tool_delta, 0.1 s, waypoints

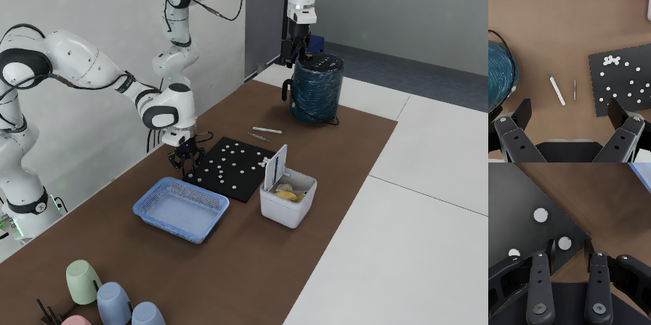R -196 907 1102, 1 100 -1, -95 0 -30, 36. L 196 571 1321, 1 100 -1, -60 -1 -80, 87. Camera 943, 1 62 79, 100 -1 0

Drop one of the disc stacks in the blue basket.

R499494511500498500499
